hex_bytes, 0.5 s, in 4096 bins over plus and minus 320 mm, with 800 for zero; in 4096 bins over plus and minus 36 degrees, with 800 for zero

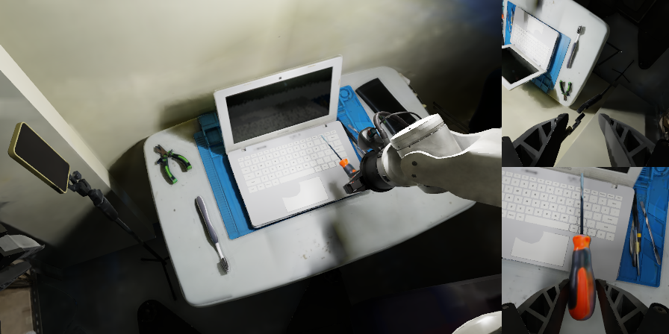R 229 731 307, -16 95 26, 86 0 51, 28. L -303 509 102, 22 89 40, -61 45 -66, 34. Camera 860, 0 91 42, 100 0 0

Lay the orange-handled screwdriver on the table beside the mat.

9285A669A7CA80D86BFFF800800800800800800947
